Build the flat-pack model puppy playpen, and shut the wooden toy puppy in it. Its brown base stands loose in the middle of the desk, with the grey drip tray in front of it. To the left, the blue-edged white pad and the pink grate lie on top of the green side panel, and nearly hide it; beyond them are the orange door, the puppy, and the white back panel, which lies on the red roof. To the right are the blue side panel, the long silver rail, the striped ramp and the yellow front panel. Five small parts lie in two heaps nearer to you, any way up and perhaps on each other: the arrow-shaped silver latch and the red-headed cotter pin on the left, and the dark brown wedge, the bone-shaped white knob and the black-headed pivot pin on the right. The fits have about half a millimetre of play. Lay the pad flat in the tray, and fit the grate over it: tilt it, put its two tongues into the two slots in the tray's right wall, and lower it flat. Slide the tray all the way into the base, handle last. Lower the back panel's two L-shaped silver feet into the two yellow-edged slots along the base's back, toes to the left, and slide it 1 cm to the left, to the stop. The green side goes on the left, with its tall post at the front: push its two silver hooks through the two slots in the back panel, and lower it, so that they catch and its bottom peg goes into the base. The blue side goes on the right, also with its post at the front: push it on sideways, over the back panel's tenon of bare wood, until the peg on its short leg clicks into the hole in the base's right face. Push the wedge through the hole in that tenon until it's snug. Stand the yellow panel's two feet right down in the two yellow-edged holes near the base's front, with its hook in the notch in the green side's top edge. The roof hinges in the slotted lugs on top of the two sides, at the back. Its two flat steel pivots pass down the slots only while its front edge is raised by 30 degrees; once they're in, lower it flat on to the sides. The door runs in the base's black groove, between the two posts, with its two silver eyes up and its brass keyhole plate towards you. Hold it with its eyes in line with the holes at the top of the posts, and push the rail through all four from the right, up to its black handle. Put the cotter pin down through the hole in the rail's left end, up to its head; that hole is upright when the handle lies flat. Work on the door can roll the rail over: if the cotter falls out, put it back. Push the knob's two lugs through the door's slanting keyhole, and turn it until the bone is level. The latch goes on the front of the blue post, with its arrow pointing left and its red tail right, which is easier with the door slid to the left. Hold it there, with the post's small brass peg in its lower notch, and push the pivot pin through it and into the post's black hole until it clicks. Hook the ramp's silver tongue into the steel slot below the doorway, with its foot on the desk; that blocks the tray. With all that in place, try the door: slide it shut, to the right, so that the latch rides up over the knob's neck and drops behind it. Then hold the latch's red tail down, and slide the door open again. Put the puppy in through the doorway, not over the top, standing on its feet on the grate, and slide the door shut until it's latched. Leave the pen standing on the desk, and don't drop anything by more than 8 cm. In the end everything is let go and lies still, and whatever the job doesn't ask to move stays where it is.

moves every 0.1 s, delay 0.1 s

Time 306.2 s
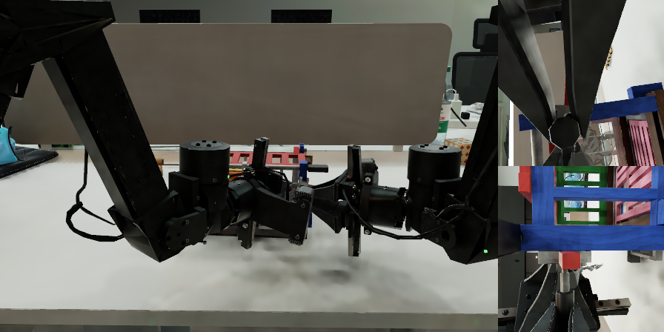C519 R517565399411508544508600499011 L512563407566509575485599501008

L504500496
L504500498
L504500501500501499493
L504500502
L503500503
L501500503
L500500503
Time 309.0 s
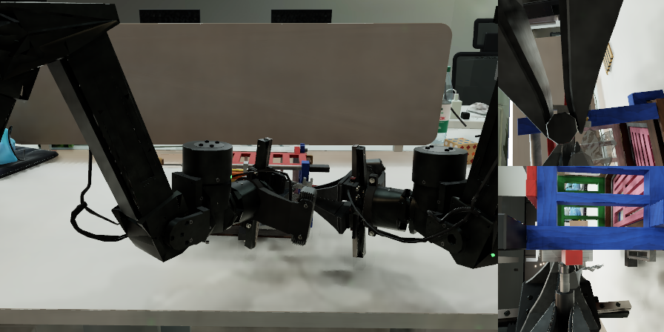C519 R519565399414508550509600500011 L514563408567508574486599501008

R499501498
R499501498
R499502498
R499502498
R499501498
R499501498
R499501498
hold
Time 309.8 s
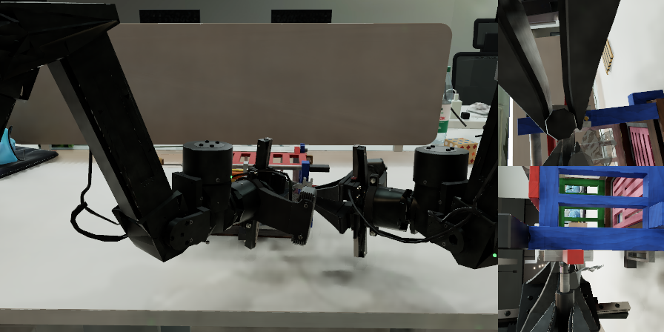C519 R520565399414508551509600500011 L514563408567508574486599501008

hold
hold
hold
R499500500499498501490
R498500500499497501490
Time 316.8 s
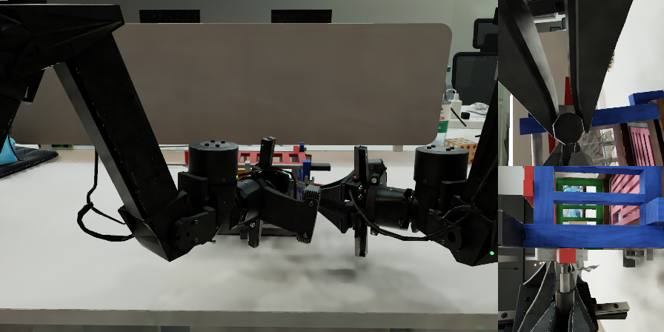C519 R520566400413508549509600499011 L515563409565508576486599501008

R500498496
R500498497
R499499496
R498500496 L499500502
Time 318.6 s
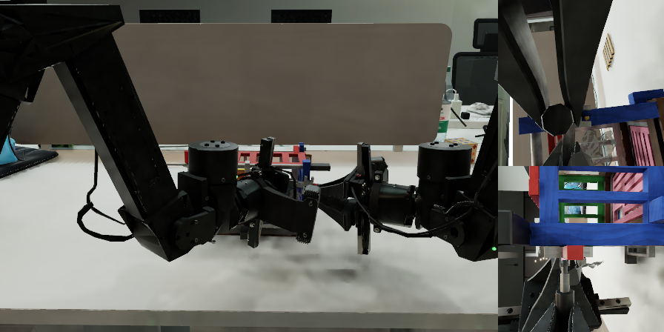C519 R521565400412508546509600499011 L514563409565508576486599501008

R500501502
R501503502
R501502502
R501501502
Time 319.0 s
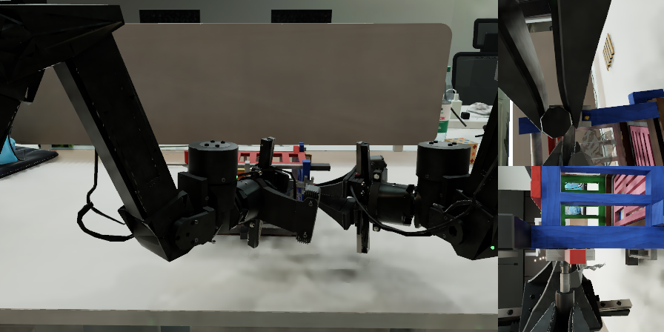C519 R521565400412508546509600500011 L514563409565508576486599501008

R500500503
R500500503
R500501504
R500502504
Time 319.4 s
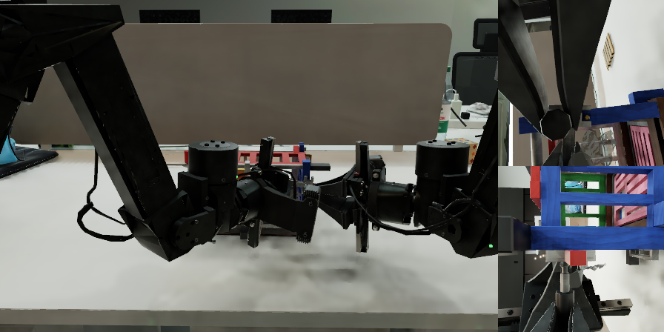C519 R520565400411508545509600499011 L514563409564508576486599501008

R500502505
R502502505
R502501505
R502501506
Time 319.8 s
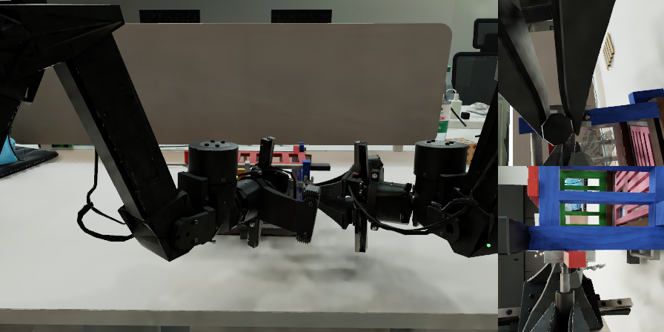C519 R520565400410508544509600500011 L514563409564508576486599501008

R502501508
R503500510
R504500512501504499490
R505501514501505499490
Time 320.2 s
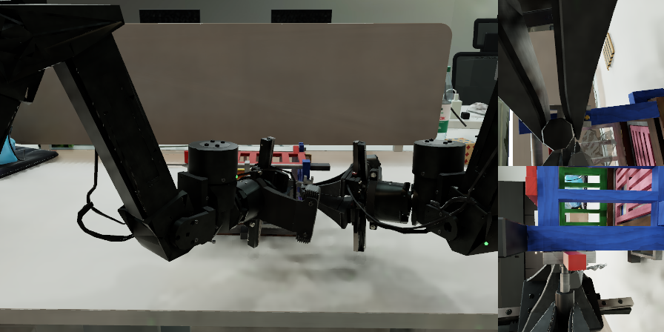C519 R519565401409508542509600499011 L514563409564508576486599501008

R506500515501505500490
R500500500500500500490
R500500500500500500490 L502500498
L501500498
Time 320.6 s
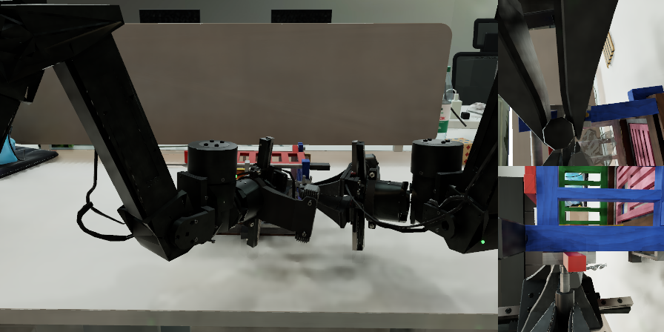C519 R519565401409508540509600500011 L514563410564508577486599501008

R501500502
R501500503
R501500503 L501500500500499500493
L502500501500497500493
L502499502
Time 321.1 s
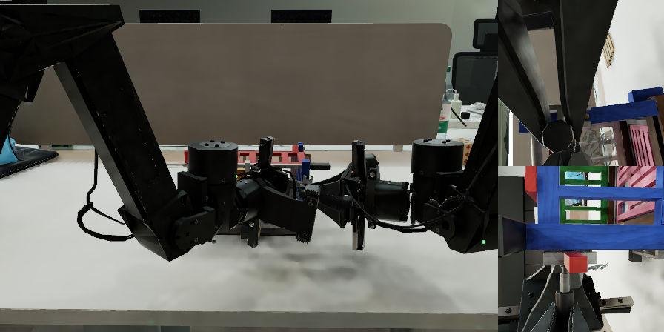C519 R519565401409508540509600500011 L514563409564508577486599501008

hold
hold
hold
hold
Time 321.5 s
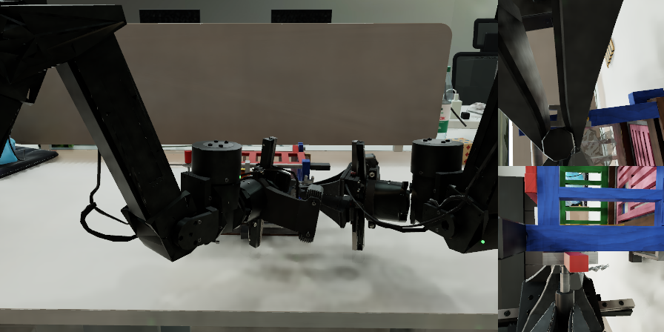C519 R519565401409508540509600500011 L515563409563508578486599501008

hold
R502500500500502500490
R504501500500504500490
R505501499500505500490
R505500499500505500490
R503498499500503500490
R501497499
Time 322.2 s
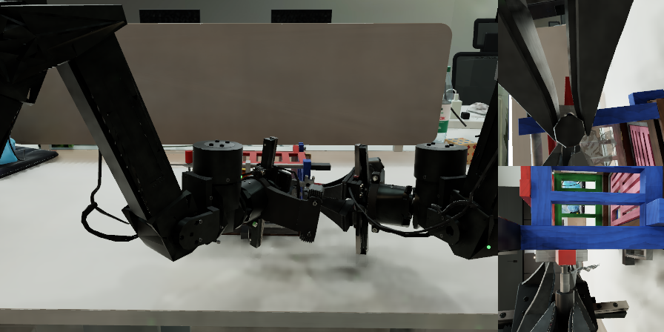C519 R521566401411509544509600499011 L515563409563508578486599501008

R501498499
R500498499
R500498499
R500498499
hold
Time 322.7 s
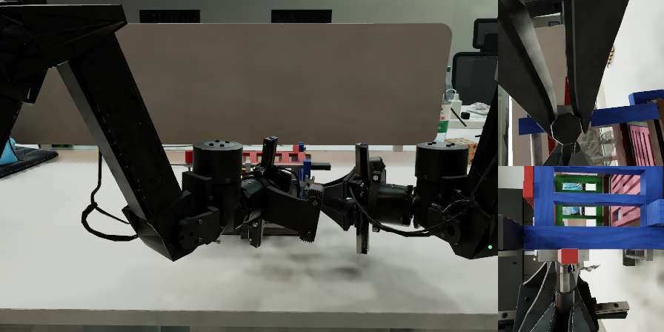C519 R521566401411509545509600499011 L515563409562508578486599501008

hold
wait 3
R500500501501499501490
hold
R500499500
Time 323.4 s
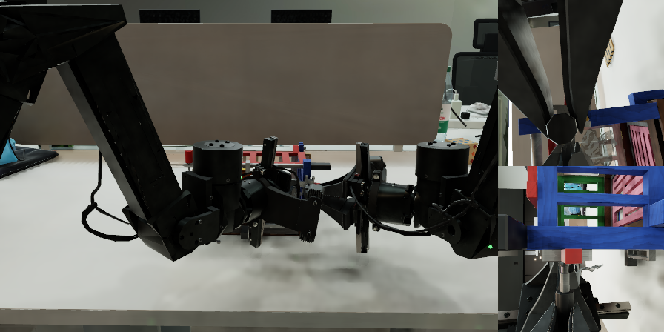C519 R521565401411508545509600500011 L515563409562508578486599501008

R499500501
R499500502
R499500502
R501501503
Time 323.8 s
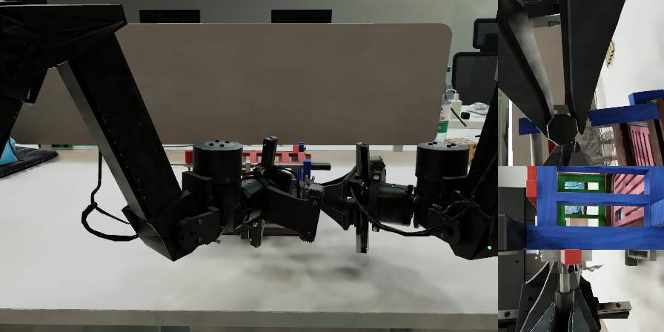C519 R521565401411508545508600500011 L515563409562508578486599501008

R501500503
R502500503
R501499504
R501499504
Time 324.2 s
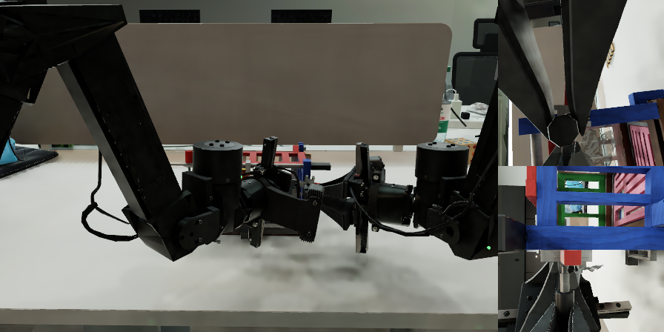C519 R521565401411507544508600500011 L515563409562508578486599501008

R500499505
R500500505
R501501505
R502501506
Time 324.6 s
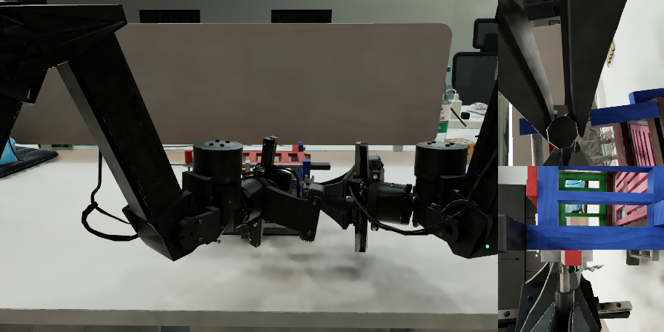C519 R520565401410507543508600500011 L515562410562508578486599501008

R502501506
R503500506
R503500508
R503500511
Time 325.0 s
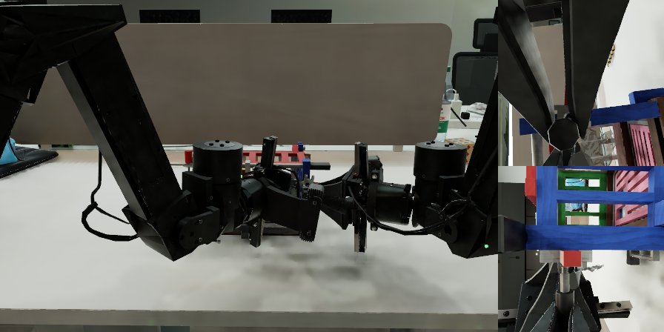C519 R520565401410507543508600500011 L515562410562508578486599501008

R503500512500503500490
R504500513500504499490 L501501498
R505500514500505499490 L502501498
R506501516500505499490 L503501497
